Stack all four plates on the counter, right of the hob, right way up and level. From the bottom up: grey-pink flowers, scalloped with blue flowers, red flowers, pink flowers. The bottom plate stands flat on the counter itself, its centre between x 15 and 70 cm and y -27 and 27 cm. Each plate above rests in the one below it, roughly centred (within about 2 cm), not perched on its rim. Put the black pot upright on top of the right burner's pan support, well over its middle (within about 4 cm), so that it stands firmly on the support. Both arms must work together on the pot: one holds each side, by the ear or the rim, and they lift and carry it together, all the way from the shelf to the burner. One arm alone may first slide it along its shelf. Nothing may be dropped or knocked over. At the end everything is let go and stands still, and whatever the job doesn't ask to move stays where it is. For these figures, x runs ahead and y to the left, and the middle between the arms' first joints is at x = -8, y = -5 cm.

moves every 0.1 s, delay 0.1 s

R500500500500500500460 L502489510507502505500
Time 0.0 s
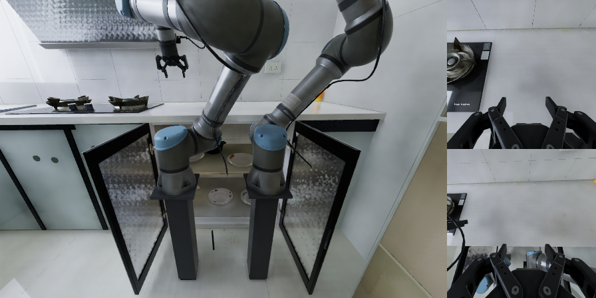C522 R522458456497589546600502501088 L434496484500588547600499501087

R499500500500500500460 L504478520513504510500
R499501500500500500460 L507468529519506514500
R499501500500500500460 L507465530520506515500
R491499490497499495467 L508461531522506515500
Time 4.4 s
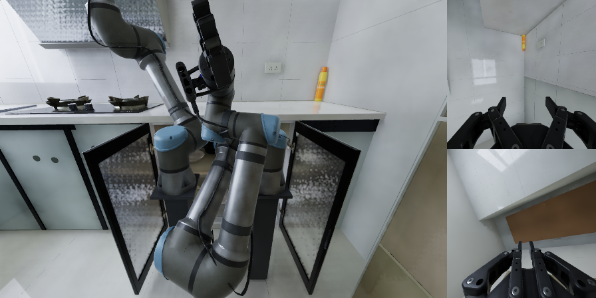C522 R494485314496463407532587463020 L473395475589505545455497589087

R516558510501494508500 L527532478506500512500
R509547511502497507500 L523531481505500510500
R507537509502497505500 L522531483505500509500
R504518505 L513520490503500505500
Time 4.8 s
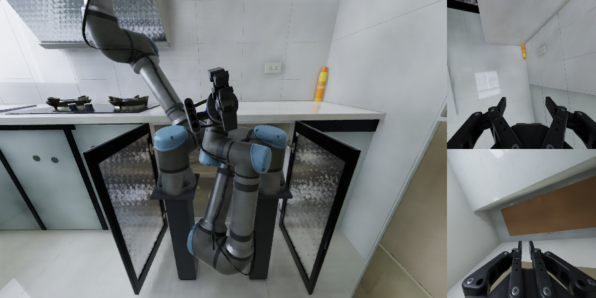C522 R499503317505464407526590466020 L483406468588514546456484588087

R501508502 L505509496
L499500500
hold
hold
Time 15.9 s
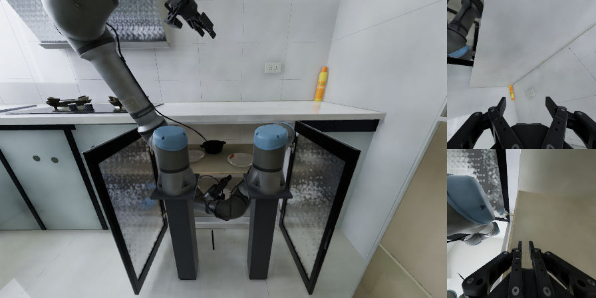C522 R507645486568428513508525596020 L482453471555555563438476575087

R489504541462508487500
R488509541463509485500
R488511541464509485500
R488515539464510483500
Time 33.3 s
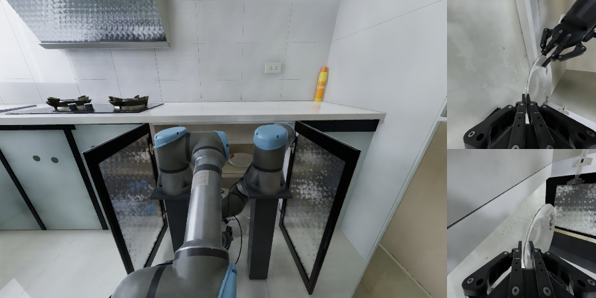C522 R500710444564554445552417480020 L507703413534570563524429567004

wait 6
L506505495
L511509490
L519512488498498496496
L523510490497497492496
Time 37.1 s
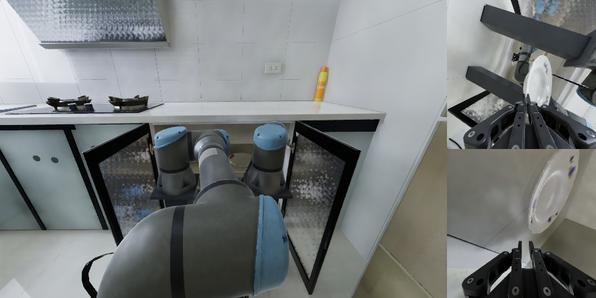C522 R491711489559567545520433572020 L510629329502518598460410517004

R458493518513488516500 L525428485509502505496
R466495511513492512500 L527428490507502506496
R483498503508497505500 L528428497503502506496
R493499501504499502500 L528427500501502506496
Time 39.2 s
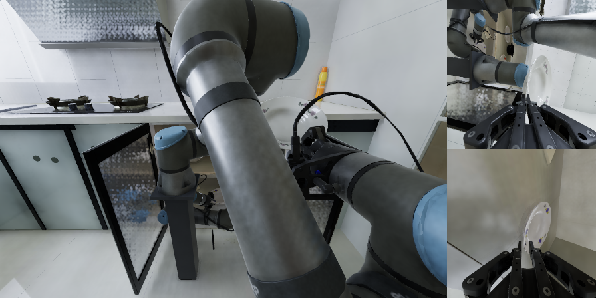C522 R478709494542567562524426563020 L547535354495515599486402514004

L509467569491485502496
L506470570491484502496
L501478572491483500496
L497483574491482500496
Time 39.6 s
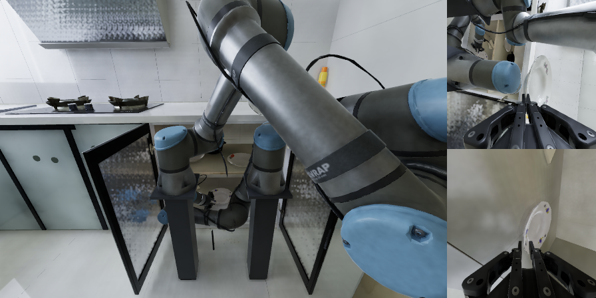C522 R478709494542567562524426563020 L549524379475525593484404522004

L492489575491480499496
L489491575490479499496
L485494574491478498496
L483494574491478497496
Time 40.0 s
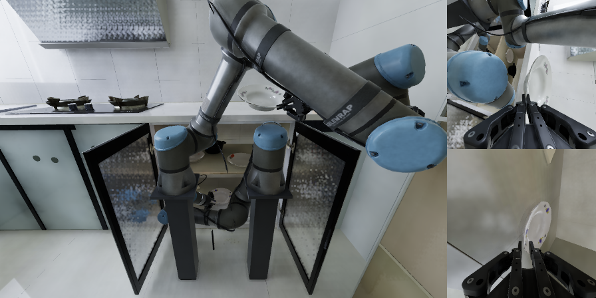C522 R478709494542567562524426563020 L545520407452536580476407528004

L478496572493478497496
L475496571493478497496
L471497569494478497496
L469497569494478497496
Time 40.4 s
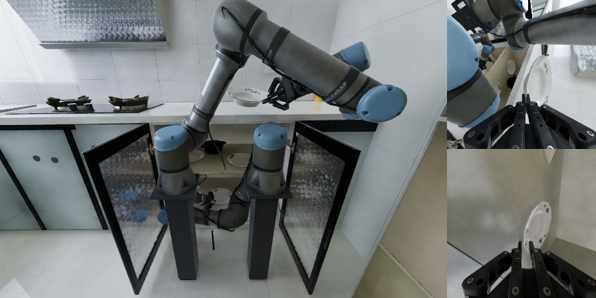C522 R478709494542567562524426563020 L536519433434544561465410527004

L466497567495479496496
L464497567495480496496
L462498565496481496496
L461499565497481496496
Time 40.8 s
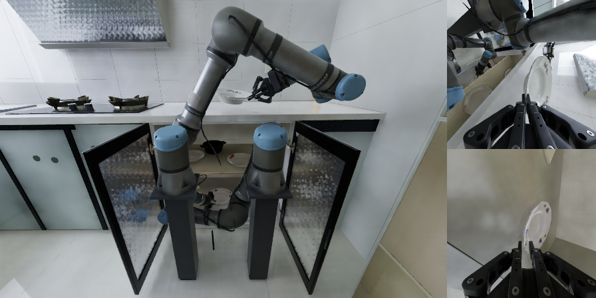C522 R478709494542567562524426563020 L523518457423550539455414522004

L460500564498482496496
L459500564499482496496
L457500563499483496496
L457501562499482496496
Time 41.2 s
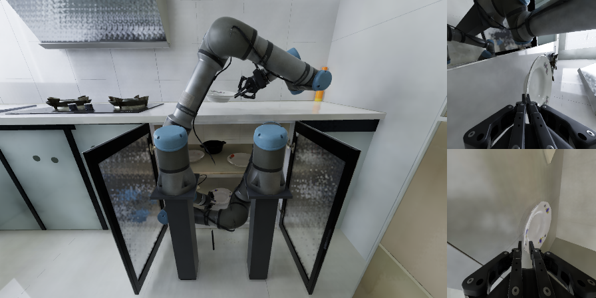C522 R478709494542567562524426563020 L507518479419555519446416512004

L458501558499484496496
L459502555499485496496
L467502542500489497496
L474502532500491498496
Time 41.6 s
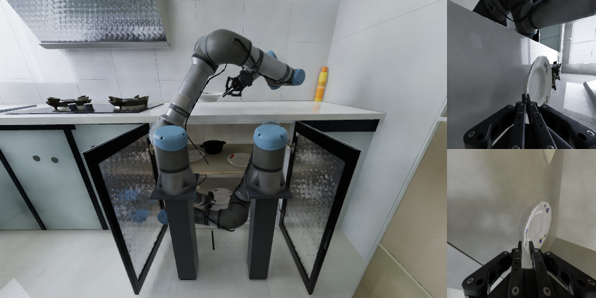C522 R478709494542567562524426563020 L492518499420559503441420502004

L487501515500496499496
L494500507
hold
hold
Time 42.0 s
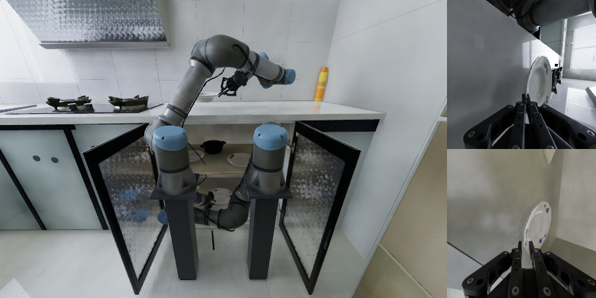C522 R478709494542567562524426563020 L488519502420560500440420500004

R502506504 L502509500498500499496
R504512508499500500500 L504519500496500498496
R506515511 L504523500495500498496
R505512511 L503520500497501499496
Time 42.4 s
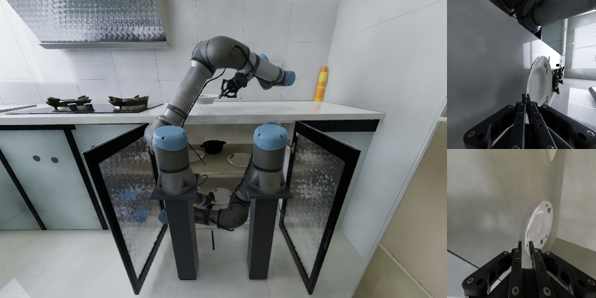C522 R479712496542567561524427564020 L489524502421561497439421503004

R506511511 L501514500
R506511511 L501512500
R503507507 L500510500
R501503503 L500510500
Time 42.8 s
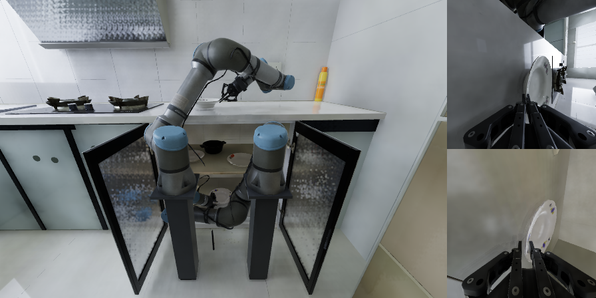C522 R482716500542567561524427564020 L490528503421562497438421504004

L500507500
L501503500
hold
hold
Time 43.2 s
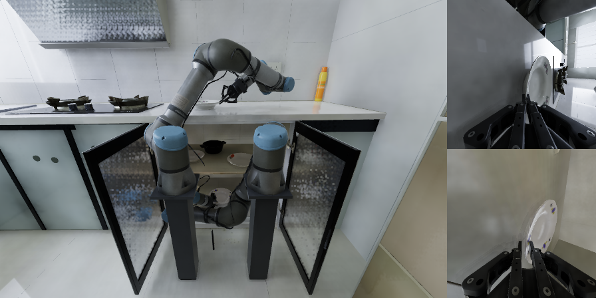C522 R482716500542567561524427564020 L490529502421562498438421504004

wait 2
R499499500500500500480 L500501500499500500514
R499499500500500500480 L500501500499500500508
R500500500500500500482 L500500500500500500508
R500500499500500500493
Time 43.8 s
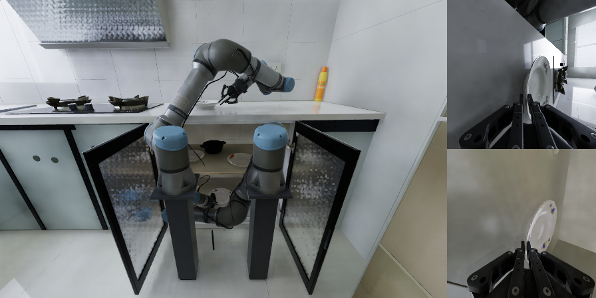C522 R481716500542567561524427564007 L490530502421561497438421505012

R500500499500500500493
R500500500500500500493
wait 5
R503490503502500499493 L503498500
R505479506504500497493 L506496500
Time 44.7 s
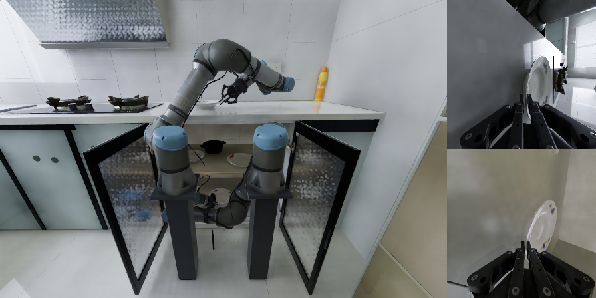C522 R481715500542567561524427564007 L490529502421562498438421504012

R510471512508501494493 L511491500
R514472515509502493495 L514490500
R526481514507508494500 L518487501
R535488511505514497500 L521486501
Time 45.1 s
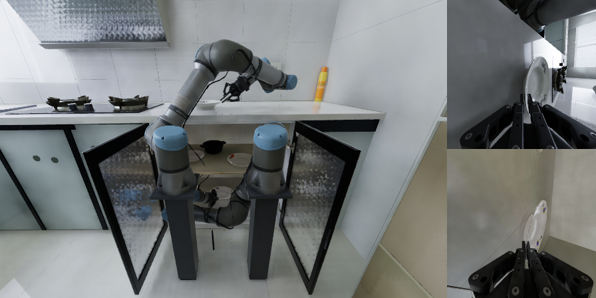C522 R486706505548558566520419556004 L494526503421562498438421504012

R547496498500526500500 L528490485499503498500
R551499486498534502496 L533496470498506497500
R546499474495540501496 L540500452498511495500
R536497469495540500496 L544499446499513495500
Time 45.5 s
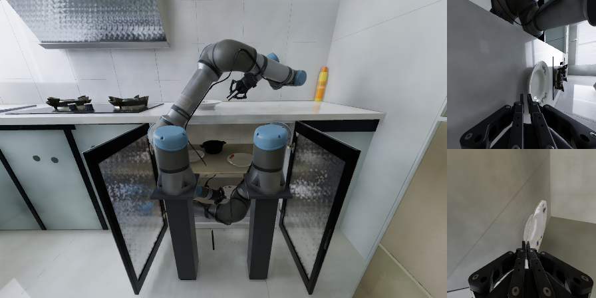C522 R504706501569559542541420545004 L506523494423564502436424510012

R522494461495541500496 L546500440499515494500
R516494455496541499496 L545501439500515494500
R505497445497541497496 L543502438499516494500
R500499438498541496496 L543502437499516494500
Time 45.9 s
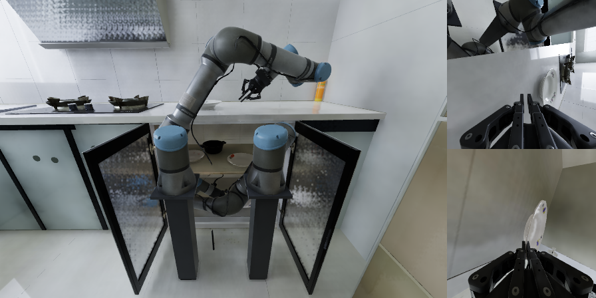C522 R512704485581559498558422523004 L523523473430570516434429523012

R488502431500540495496 L542503437499516494500
R482503428500539494496 L541504436499516493500
R474506431501535493496 L539505436499517493500
R471508435501532493496 L538505435499518493500
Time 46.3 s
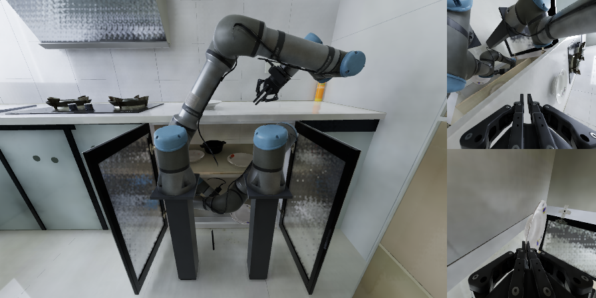C522 R506706460573554459557418493004 L539525450441576529434435538012

R476509450501524494496 L536507434500518493500
R481508462501518496496 L535508433500518493500
R491504482500509498496 L532511432501518493500
R496501492500504499496 L531513432501518494500
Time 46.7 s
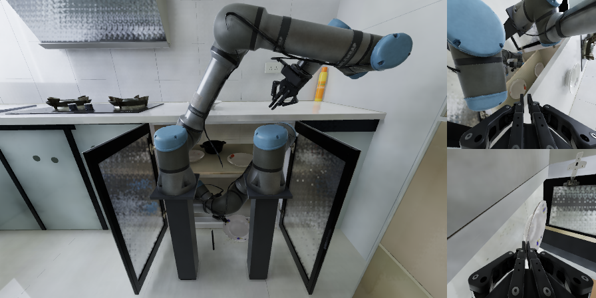C522 R499709444563551442549415478004 L552527426456580541439440552012

L527519433502518494500
L525524434502518495500
L520533435503518496500
L518538437504517497500
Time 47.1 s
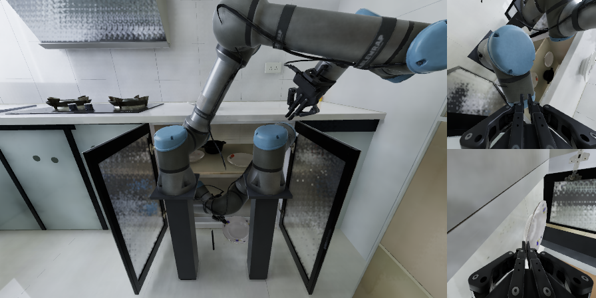C522 R499709444563551442549415478004 L562535402473581551449443564012

L510527461503510499500
L504513484501504500500
hold
hold
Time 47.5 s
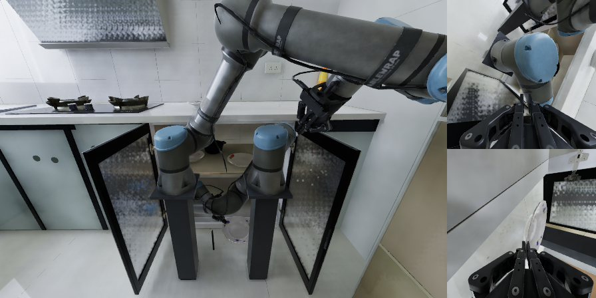C522 R499709444563551442548415478004 L565542392479580556454442567012

hold
hold
L501520481502505500500
R500500500 L502539461503510500500
L497557450504513501500
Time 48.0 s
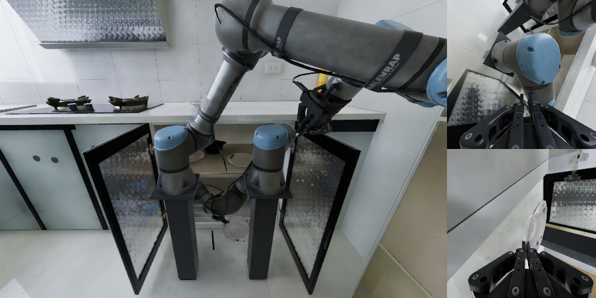C522 R499709444563551442548415478004 L565548386482579558458440568012

L491559454503511502500
L483562461504510502500
L479562464504510502500
L473563468504511503500
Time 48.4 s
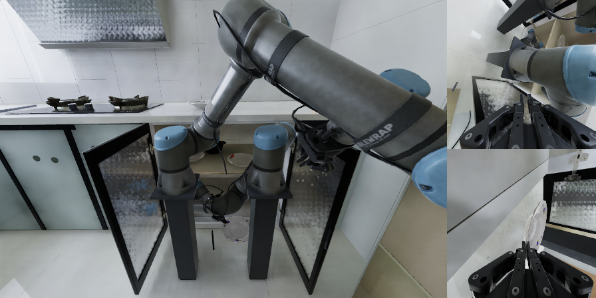C522 R499709444563551442548415478004 L561570371488576563469437571012

L471563471504511503500
L467564476503510503500
L466565479503509502500
L464565488503509503500
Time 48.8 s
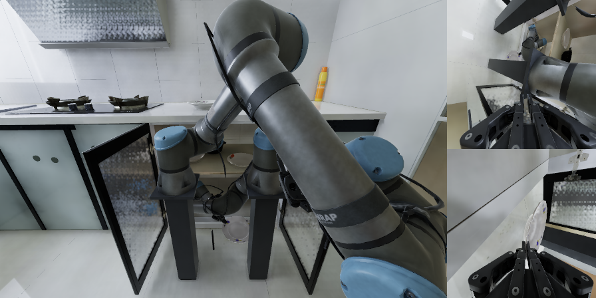C522 R499709444563551442548415478004 L550593361494574567480433571012

L463566494504509503500
L462565505504509503500
L462565509504509502500
L463564516505509502500
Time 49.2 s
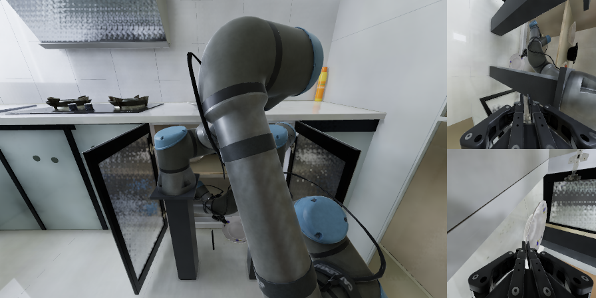C522 R499709444563551442548415478004 L536617361500570571491429570012

L463563518506510501500
L464562524505510501500
L466561527504510501500
L469561533503510501500
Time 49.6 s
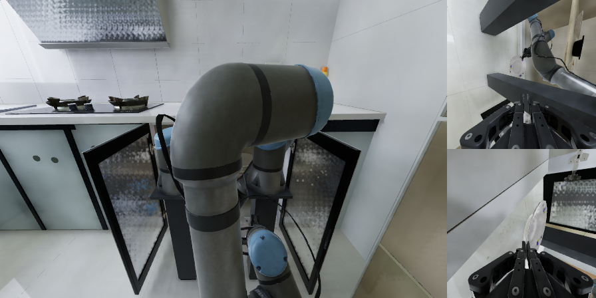C522 R499709444563551442548415478004 L523640368508566575500425566012

L471561535503510501500
L473559539503511501500
L474558540504512501500
L476557543504515500500
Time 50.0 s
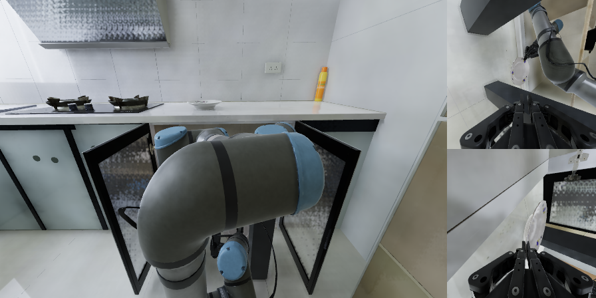C522 R499709444563551442548415478004 L512662381517563575510423563012

L478558543504516500500
L482554543502514502500
L485551542501511503500
L490539534499507504500
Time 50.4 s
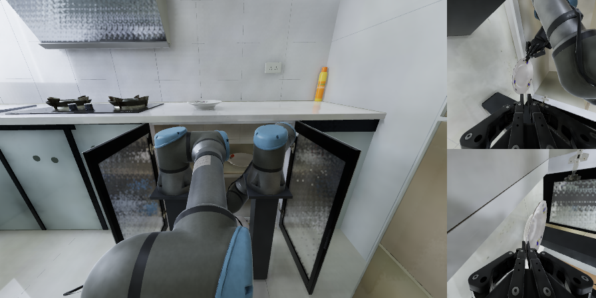C522 R499709444563551442548415478004 L505682397529562573522421557012

L493530527499505503500
L496515514499502502500
L498506507
hold
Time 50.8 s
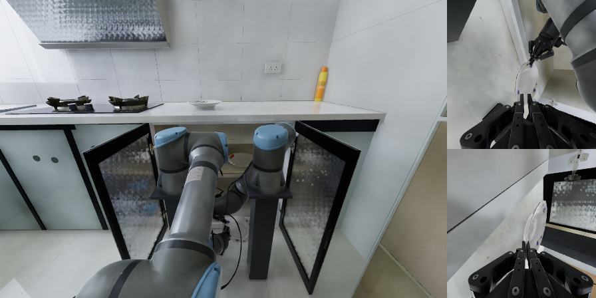C522 R499709444563551442548415478004 L503689403531563571527422557012

hold
hold
L503510502501500500511
L505520505502500499511
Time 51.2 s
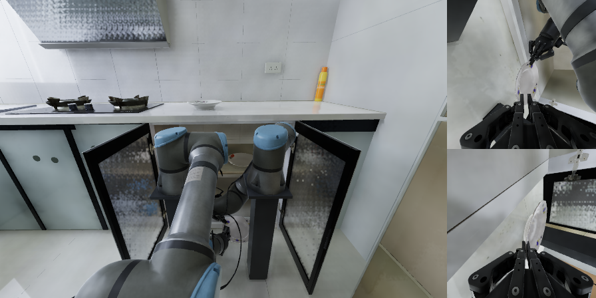C522 R499709444563551442548415478004 L503690403530563571527422557012

L509532510504500498511
L511536513504501498500
L511533514504501498500
L509525514503501499500
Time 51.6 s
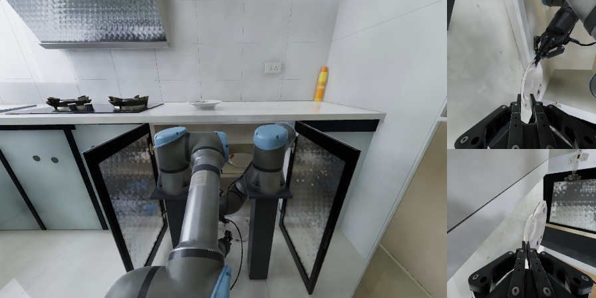C522 R499709444563551442548415478004 L506702408532559574526419553023

L507517514
L507514514
L507512513
L506511513
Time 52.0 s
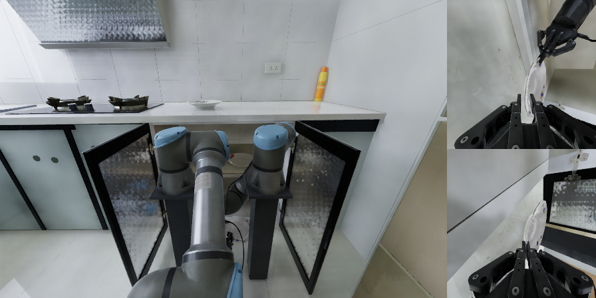C522 R499709444563551442548415478004 L509708413533558575525418552023

L504507508
L502503504
hold
hold
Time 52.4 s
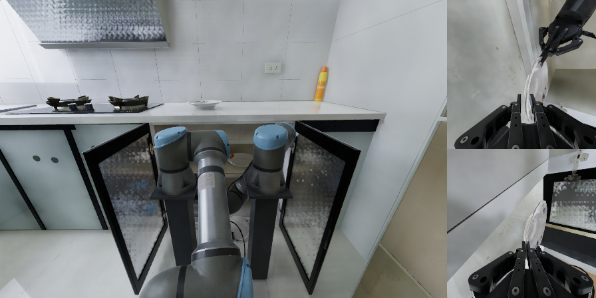C522 R499709444563551442548415478004 L510709415533558575525418552023

hold
L500500500500500500477
L500500500500500500477
L500500500500500500477
